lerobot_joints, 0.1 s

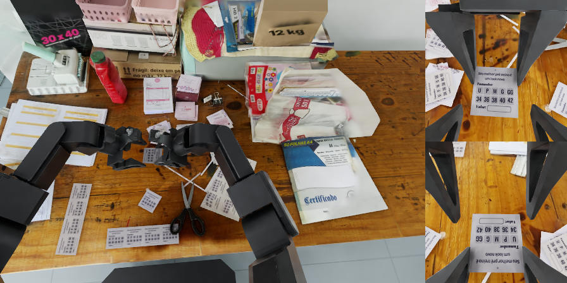R joints -39 13 32 -62 -35 66 51, 476 -15 71, 4 71 -70, 100 -6 -1, 49. L joints 45 -19 -43 62 40 -67 -45, 476 32 84, -1 -71 -71, -100 3 -1, 68. Camera 148 -87 821, 44 -12 -89, -9 -99 8
{"right_j1.pos": -39.1, "right_j2.pos": 12.9, "right_j3.pos": 31.6, "right_j4.pos": -62.4, "right_j5.pos": -35.3, "right_j6.pos": 66.1, "right_j7.pos": 51.5, "right_grip.pos": 49, "left_j1.pos": 45.0, "left_j2.pos": -19.4, "left_j3.pos": -42.6, "left_j4.pos": 62.1, "left_j5.pos": 40.1, "left_j6.pos": -67.2, "left_j7.pos": -44.7, "left_grip.pos": 68}

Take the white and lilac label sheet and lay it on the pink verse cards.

{"right_j1.pos": -36.8, "right_j2.pos": 14.7, "right_j3.pos": 28.6, "right_j4.pos": -65.3, "right_j5.pos": -34.6, "right_j6.pos": 59.0, "right_j7.pos": 52.6, "right_grip.pos": 39, "left_j1.pos": 37.7, "left_j2.pos": -23.0, "left_j3.pos": -40.1, "left_j4.pos": 73.2, "left_j5.pos": 42.8, "left_j6.pos": -55.5, "left_j7.pos": -49.8, "left_grip.pos": 70}
